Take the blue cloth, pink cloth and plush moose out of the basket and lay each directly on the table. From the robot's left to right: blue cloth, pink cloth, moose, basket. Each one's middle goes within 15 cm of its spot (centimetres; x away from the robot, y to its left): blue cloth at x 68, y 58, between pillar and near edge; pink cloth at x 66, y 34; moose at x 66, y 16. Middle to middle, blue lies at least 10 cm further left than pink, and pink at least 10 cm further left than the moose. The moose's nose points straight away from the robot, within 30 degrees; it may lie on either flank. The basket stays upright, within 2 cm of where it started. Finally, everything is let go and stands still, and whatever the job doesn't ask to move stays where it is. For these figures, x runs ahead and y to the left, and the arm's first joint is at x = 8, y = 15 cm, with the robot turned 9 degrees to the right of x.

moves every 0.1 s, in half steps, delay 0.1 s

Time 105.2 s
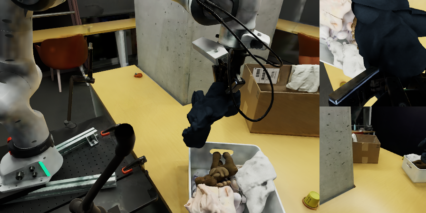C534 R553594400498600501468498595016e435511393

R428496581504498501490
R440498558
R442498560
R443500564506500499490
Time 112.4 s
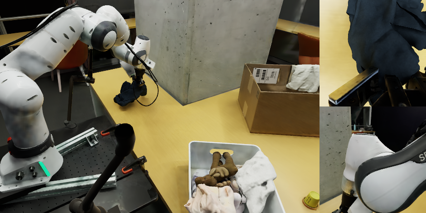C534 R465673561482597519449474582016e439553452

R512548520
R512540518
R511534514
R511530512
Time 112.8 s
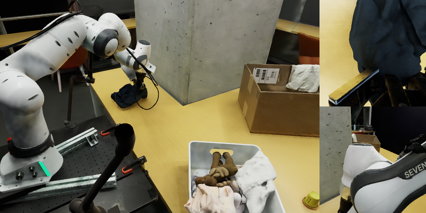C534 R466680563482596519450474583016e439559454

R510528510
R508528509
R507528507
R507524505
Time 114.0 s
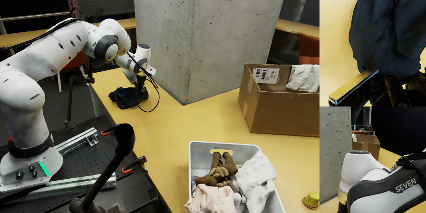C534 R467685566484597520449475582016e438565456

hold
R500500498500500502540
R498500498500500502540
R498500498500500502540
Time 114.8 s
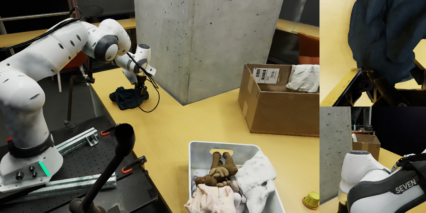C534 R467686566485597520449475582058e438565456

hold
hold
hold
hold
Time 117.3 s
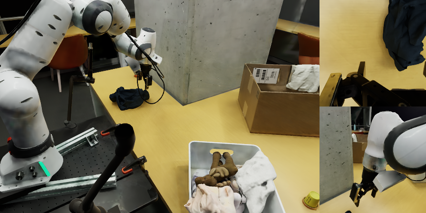C534 R477659541487598517452478585088e439534439

R519472429
R522470426499502496500
R522468424499502496500
R525466418499504496500
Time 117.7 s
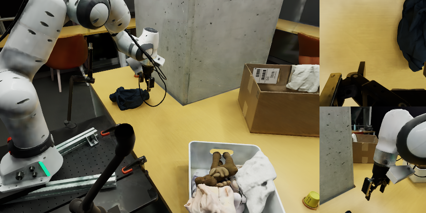C534 R481656529487598516452480586088e439529433

R520470435
R524468432
R525468428499502496500
R529466419
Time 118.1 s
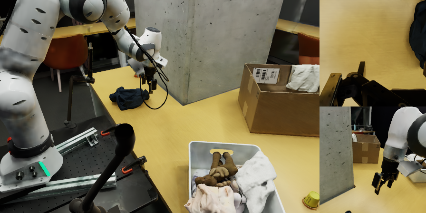C534 R484654519487598515453481586088e438524427

R522470437
R524468434499504496500
R524466432499504496500
R528464423499504496500
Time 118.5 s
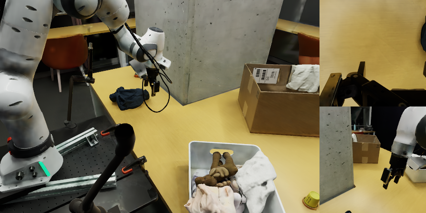C534 R488651508488598514454482587088e437519422

R525468438
R526466434
R527466430499502496500
R529464419497502496500
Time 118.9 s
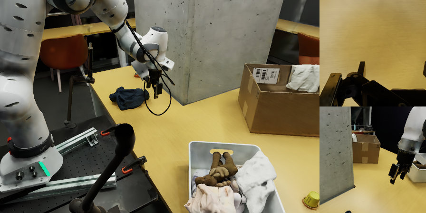C534 R492649497489598514455483588088e435516417

R524468436
R526466432497502496500
R527466428497504496500
R531464417
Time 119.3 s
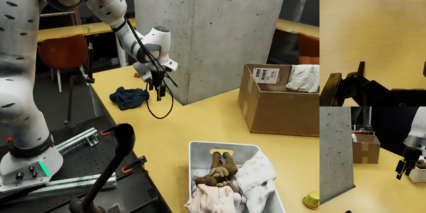C534 R496646487490599513456484588088e432513413

R526466432
R525466428496502499500
R526464426
R531462417496502499500
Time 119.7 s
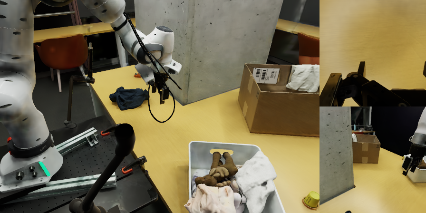C534 R500644477492599513457485589088e430510409

R526466432
R527464430496504499500
R527464428
R531462419
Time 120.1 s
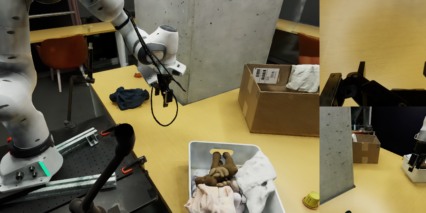C534 R504641466492599511458487590088e428508405

R524466434498502498500
R527466430
R527464428498502498500
R531462419496502499500
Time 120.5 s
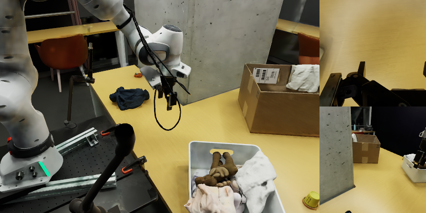C534 R508639455493599510458488590088e426507402

R526466434
R526466432498502498500
R527466428498502498500
R531466417495502497500
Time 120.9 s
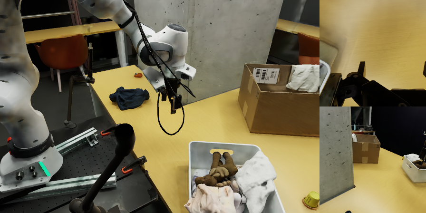C534 R512636445493599510459489591088e424506400

R526468432
R527468428
R526470424496502499500
R530468413
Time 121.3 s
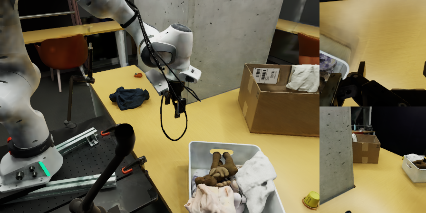C534 R515634434494599509460489591088e423505398

R527472428
R528470425496502499500
R530470423493502497500
R534468412493502497500
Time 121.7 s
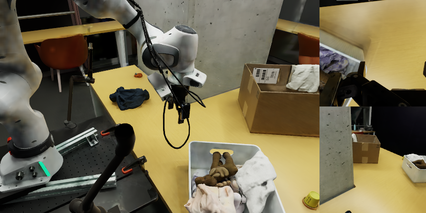C534 R518632423495599509462490592088e422505395

R531472429494500499500
R532472424
R535472420494500499500
R539472409493502497500
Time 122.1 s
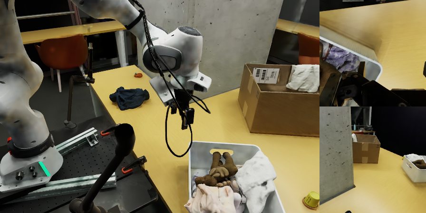C534 R521631413496600508463491592088e422504393

R534474424494502499500
R535476420494500499500
R537476417494500499500
R539478407492500500500
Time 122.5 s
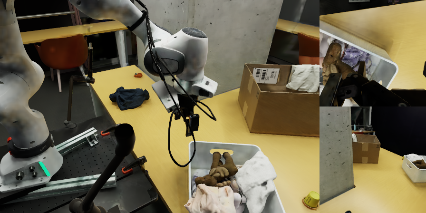C534 R524629401497600507464492593088e422504391

R534482424494500499500
R535486420494500501500
R539488417494500501500
R543490404492502502500
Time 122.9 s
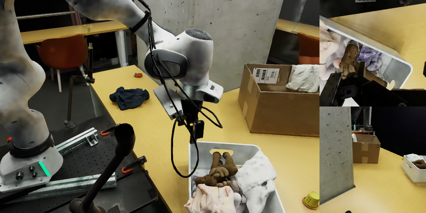C534 R526628390498600506464494593088e422505389

R540490421492502502500
R539492417492502502500
R541492415494500501500
R540490403494500499500
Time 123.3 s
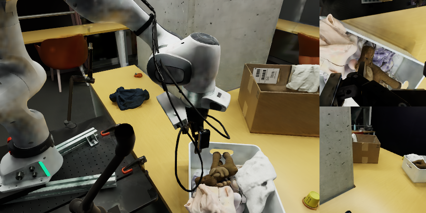C534 R528628379499600505466495594088e425505387

R537490419494500501500
R537492416492500502500
R538494413492500502500
R542496402492502502500
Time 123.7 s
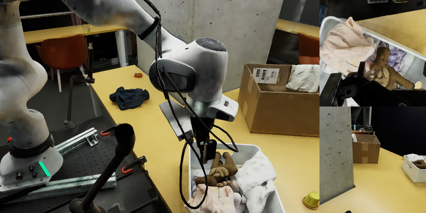C534 R531628368500600504467496594088e427507384

R537496417494502501500
R535514420494500501500
R536532422494500501500
R537546419492500502500
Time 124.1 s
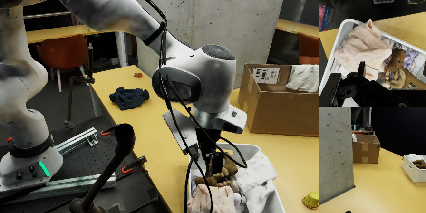C534 R533629357500600503468497595088e430509382

R540566431494500499500
R538578446494500499500
R537580462494500499500
R535566473
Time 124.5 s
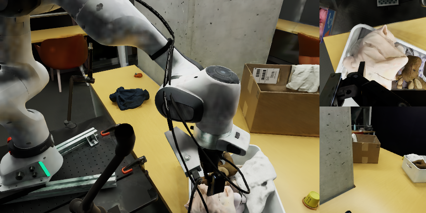C534 R534639350499600502468497595088e436513379

R534554477495498497500
R533540479495498497500
R533532481495500497500
R531526482
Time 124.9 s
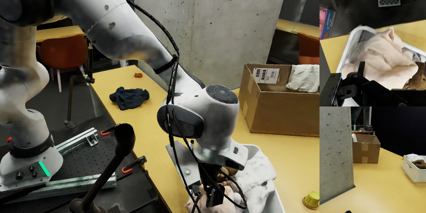C534 R534649349498600502468497595088e442517377

R531520484495500497500
R531518484
R530516484
R530516484
